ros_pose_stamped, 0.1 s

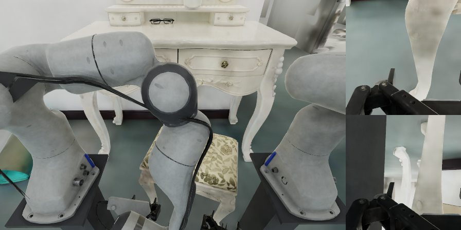R -59 -173 238, 80 -41 -43, 46 89 -1, 87. L 29 141 222, 87 -13 -48, -14 -99 0, 88. Camera -348 29 952, 79 -1 -61, -1 -100 0
right_pose: {position: {x: -0.0594, y: -0.1731, z: 0.2384}, orientation: {x: 0.197, y: 0.823, z: -0.127, w: 0.518}}
right_gripper: {position: 0.0873}
left_pose: {position: {x: 0.0294, y: 0.1411, z: 0.2219}, orientation: {x: 0.857, y: -0.062, z: 0.510, w: 0.036}}
left_gripper: {position: 0.0876}

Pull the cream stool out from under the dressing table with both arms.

right_pose: {position: {x: -0.0605, y: -0.1633, z: 0.2393}, orientation: {x: 0.186, y: 0.826, z: -0.119, w: 0.519}}
right_gripper: {position: 0.0871}
left_pose: {position: {x: 0.0297, y: 0.1416, z: 0.2278}, orientation: {x: 0.855, y: -0.067, z: 0.512, w: 0.039}}
